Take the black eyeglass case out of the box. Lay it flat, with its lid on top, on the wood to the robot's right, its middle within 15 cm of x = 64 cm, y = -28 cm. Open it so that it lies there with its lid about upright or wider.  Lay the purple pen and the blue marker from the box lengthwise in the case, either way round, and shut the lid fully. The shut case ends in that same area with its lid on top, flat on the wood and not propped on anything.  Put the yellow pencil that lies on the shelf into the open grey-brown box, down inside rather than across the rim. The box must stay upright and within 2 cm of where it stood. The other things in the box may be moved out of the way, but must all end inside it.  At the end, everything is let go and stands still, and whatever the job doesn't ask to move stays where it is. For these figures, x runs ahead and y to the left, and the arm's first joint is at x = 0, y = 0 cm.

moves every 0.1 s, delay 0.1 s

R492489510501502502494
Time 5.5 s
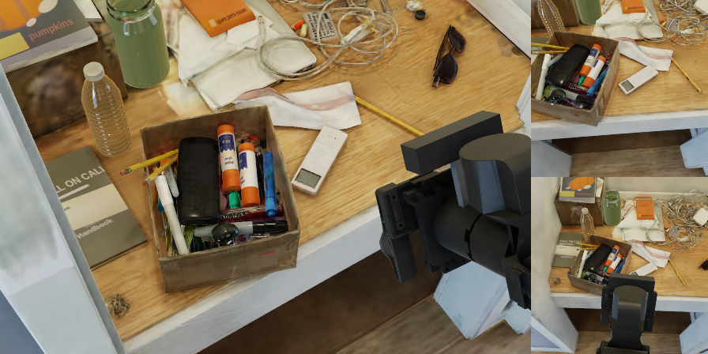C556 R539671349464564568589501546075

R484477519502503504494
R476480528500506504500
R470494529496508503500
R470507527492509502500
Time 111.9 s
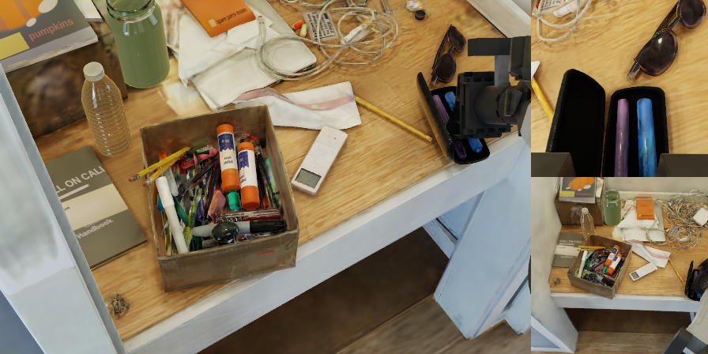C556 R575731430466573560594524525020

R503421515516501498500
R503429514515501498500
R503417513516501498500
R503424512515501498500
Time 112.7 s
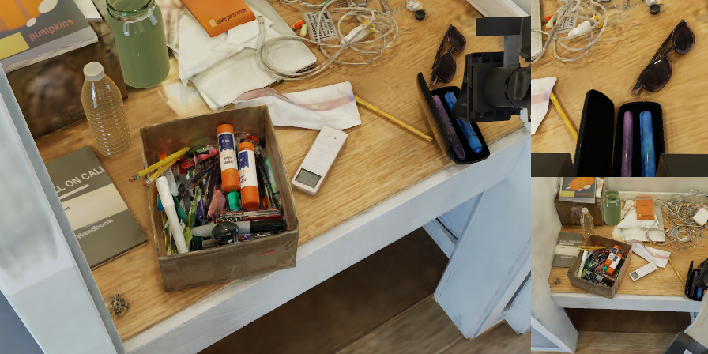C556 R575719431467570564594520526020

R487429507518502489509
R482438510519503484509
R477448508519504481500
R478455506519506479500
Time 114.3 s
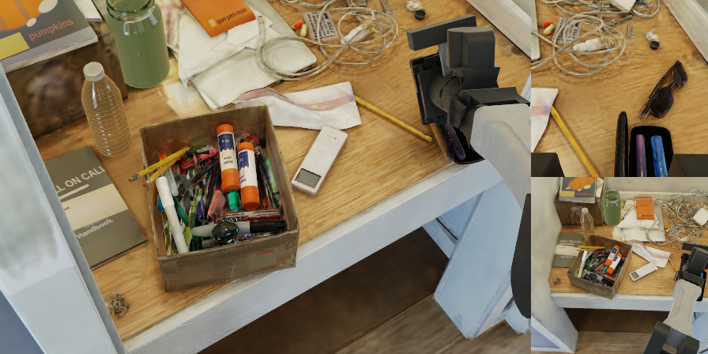C556 R565717433491562578596485523028

R502500504502501500500
R502500504
R502498505
R502496505
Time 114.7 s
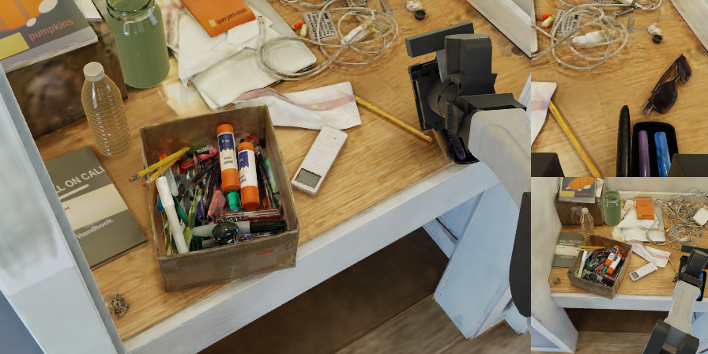C556 R565721433491563577596485524028

R502493505
R502491505
R502490505
R502490505
R502490505
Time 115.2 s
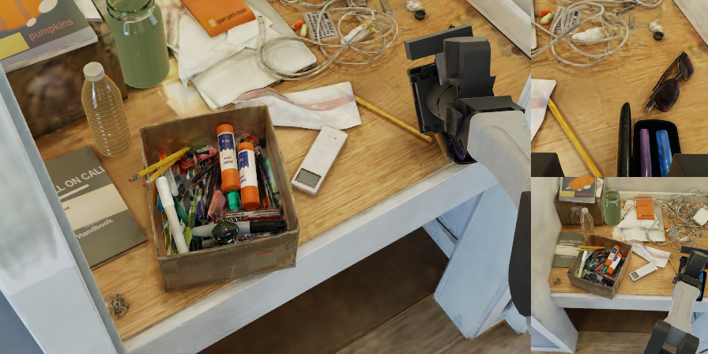C556 R565722433491563577596485524028

R502490504
R502491503
R501492503
R501492503
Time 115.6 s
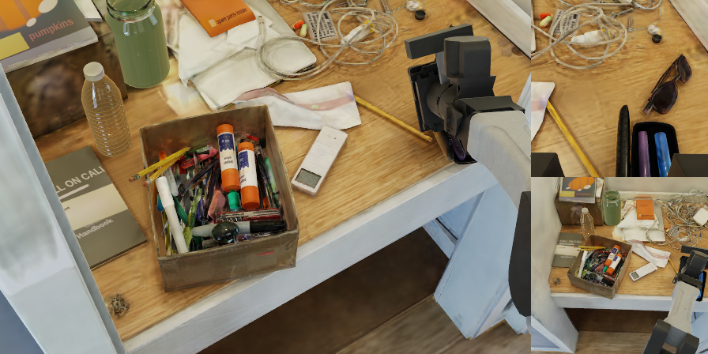C556 R565721434491562578596485523028

R500492502
R500492502
R500493502
R500493502
R500493502
R500493502
R499493502
R499494502
R499494502
R500494502
R500494502
R500494501
R500495501
R500496501
R500496501
R500497500
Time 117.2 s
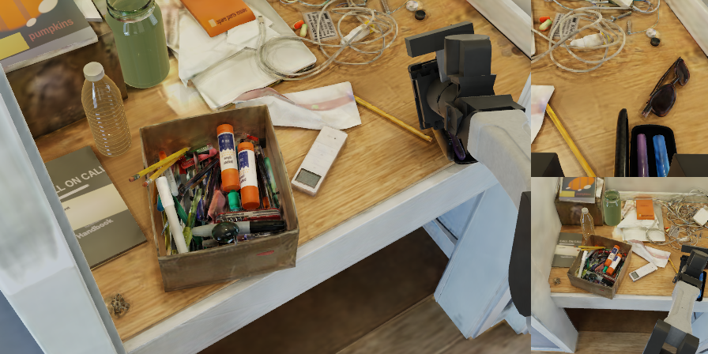C556 R565720434491561578596484523028

hold
hold
R499499499499500500495
R499499499499500500495
R501499500499500500490
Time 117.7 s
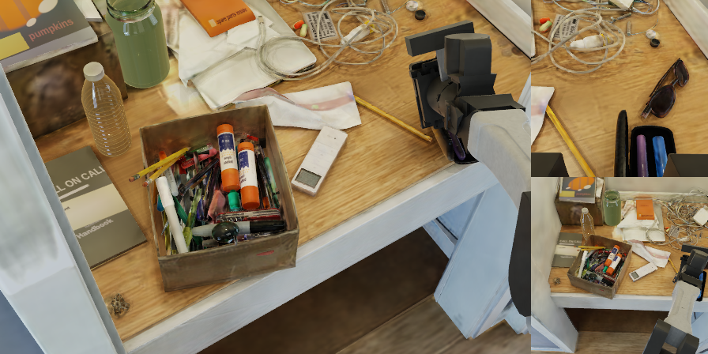C556 R565720434491561578596484523023

R504499500500501500490
R505500501499500505492
R506501501498500510495
R509500502496500516495
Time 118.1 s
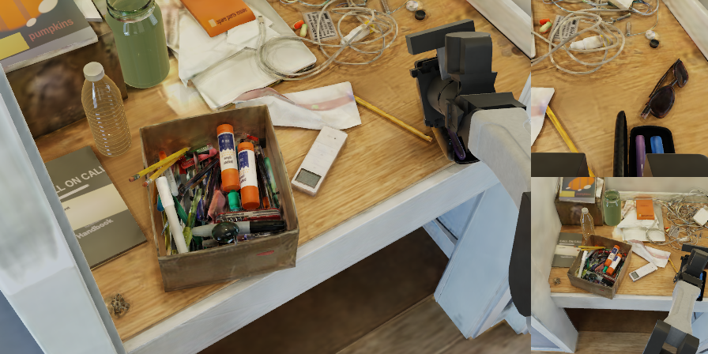C556 R565719434490562578596487523009

R511499503496500521495
R510500505496499524495
R506507504495498525495
R501516502493497525505
